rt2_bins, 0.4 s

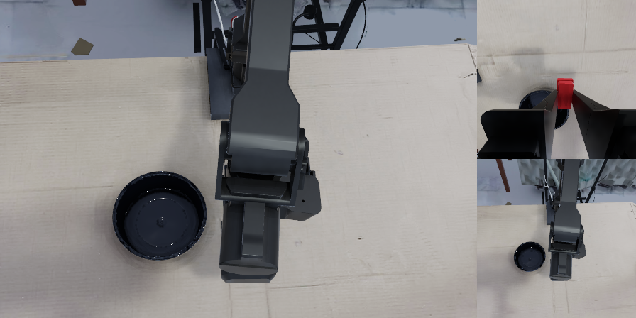R 304 -47 145, -2 0 -100, 100 -6 -2, 15. Camera 523 -113 816, -42 9 -90, 8 99 7

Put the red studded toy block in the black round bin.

0 125 108 111 128 128 111 255
